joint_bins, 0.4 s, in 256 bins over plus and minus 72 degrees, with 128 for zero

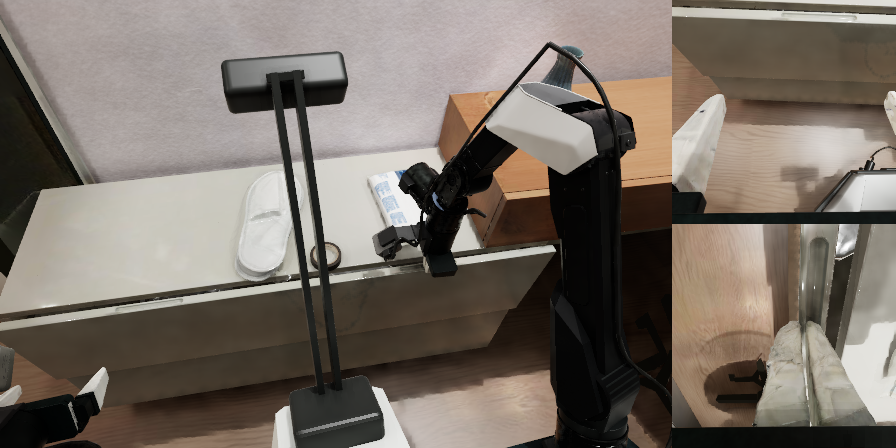R joints 18 96 -54 14 -12 -72, 307 -254 289, 4 0 -100, 100 -6 4, 5. L joints -1 1 -1 2 -2 -2, 143 325 445, 81 -4 -58, -2 -100 5, 101. Camera -119 29 987, 63 -14 -77, -22 -97 0

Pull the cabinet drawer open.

140 119 161 112 125 139 0 128 128 128 128 128 128 255
